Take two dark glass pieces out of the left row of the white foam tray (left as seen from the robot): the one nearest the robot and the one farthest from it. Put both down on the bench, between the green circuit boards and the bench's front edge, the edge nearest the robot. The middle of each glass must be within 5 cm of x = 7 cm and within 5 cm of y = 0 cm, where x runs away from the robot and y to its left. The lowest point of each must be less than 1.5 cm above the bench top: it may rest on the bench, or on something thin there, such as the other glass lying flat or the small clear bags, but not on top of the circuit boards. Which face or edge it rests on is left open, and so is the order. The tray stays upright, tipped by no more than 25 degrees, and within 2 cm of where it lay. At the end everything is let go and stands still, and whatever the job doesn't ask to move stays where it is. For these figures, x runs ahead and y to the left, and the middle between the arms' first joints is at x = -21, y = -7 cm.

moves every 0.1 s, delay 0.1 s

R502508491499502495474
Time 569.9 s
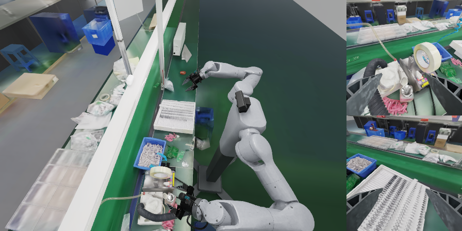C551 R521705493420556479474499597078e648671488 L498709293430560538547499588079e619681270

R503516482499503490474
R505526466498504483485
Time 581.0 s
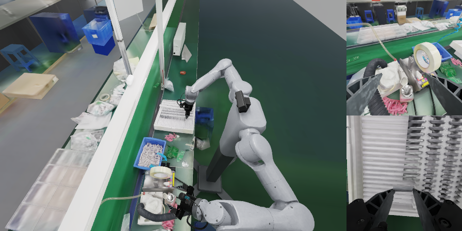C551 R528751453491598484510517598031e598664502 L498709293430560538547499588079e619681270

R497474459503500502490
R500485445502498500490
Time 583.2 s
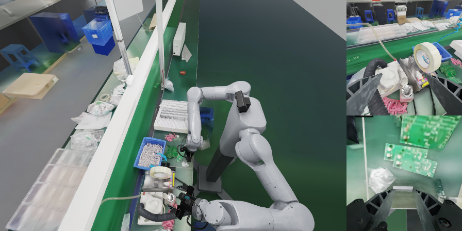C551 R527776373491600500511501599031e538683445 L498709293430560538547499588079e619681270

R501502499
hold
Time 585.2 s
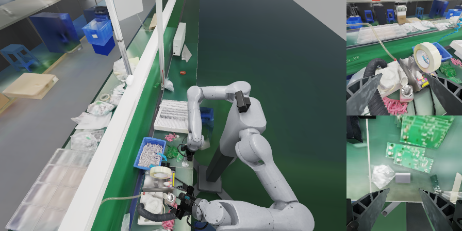C551 R529770373491600501511500599053e538680447 L498709293430560538547499588079e619681270

R487449519497500503500
R478459536498501504500
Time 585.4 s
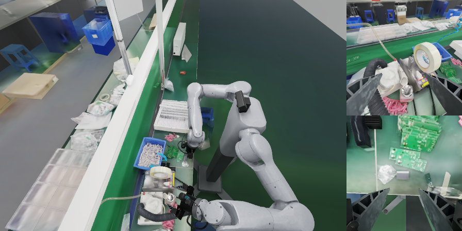C551 R528761375491600500510501599053e538676451 L498709293430560538547499588079e619681270

R472470547498500504500
R470478554498501504500
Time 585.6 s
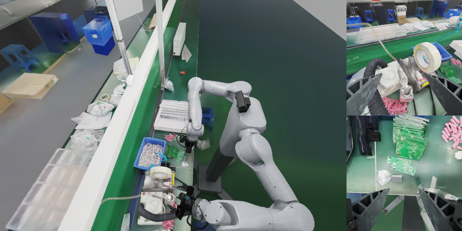C551 R524754382489599498509503600053e540671459 L498709293430560538547499588079e619681270

R469480554497502504500
R469481554497502503500
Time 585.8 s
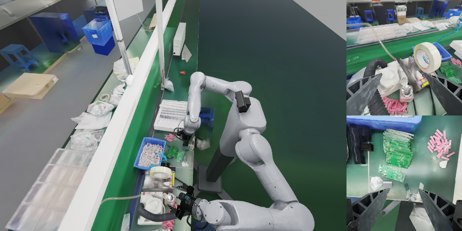C551 R518749394486599496509506599053e546667471 L498709293430560538547499588079e619681270

R469481555498502503500
R467484555498502504500
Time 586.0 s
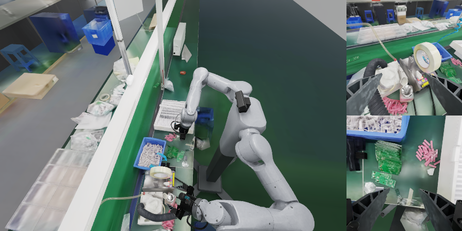C551 R512746405485599494508507599053e552664479 L498709293430560538547499588079e619681270

R466487555498502504500
R466493556498502503500
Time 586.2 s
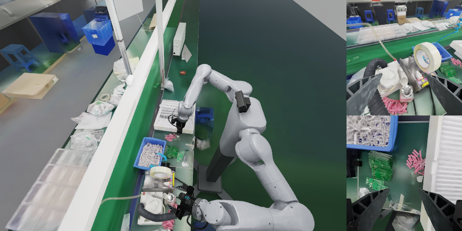C551 R508744412483598493508509599053e556663483 L498709293430560538547499588079e619681270

R465497555498502503500
R465500555498502503500
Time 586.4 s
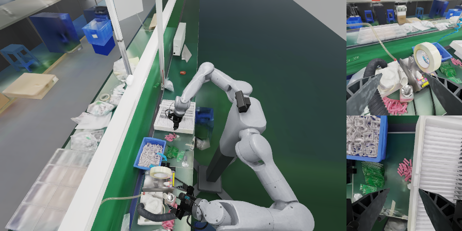C551 R501743423482598491508510599053e561662488 L498709293430560538547499588079e619681270

R465501554498501503500
R466503554498501503500
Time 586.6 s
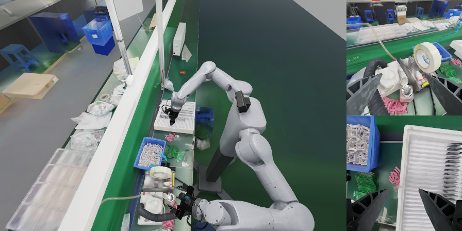C551 R492743436479597489507512599053e565663491 L498709293430560538547499588079e619681270

R467503554498502503500
R466504553498502502500
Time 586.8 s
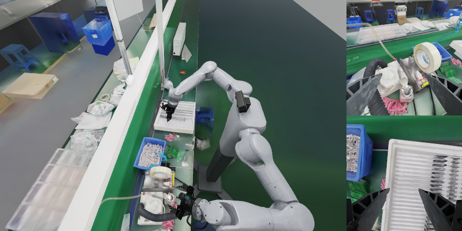C551 R487744443477597488506514599053e567663491 L498709293430560538547499588079e619681270

R466505552498502502500
R472512537498501502500
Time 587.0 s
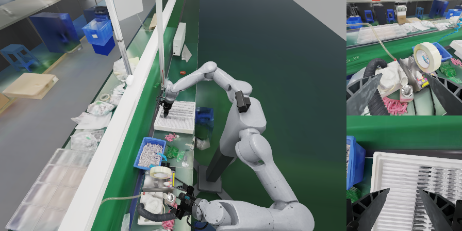C551 R481745454476596487507515599053e567664492 L498709293430560538547499588079e619681270

R478519522
R488520506e486500490
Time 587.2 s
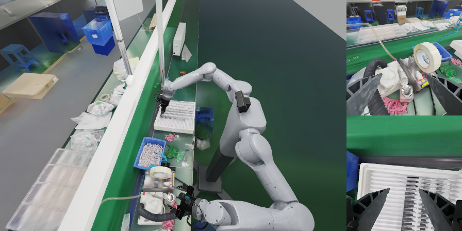C551 R475747462474596486507516598053e565666491 L498709293430560538547499588079e619681270

R493517498e488496492
R495507498
